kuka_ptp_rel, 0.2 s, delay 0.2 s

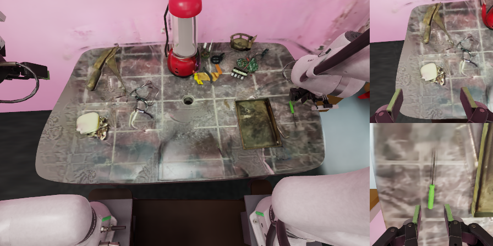R joints -21 8 1 -144 -1 153 158, 438 -489 70, 0 0 -100, -8 100 0, 41. L joints 4 -64 6 -160 2 127 10, 349 383 397, 50 1 -87, -1 -100 -1, 91. Camera -4 -10 849, 42 -1 -91, -3 -100 -1

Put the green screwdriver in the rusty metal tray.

R: PTP_REL {A1 0.64, A2 1.67, A3 -0.62, A4 0.24, A5 0.37, A6 1.43, A7 -0.36}
R: GRIP(37.5)
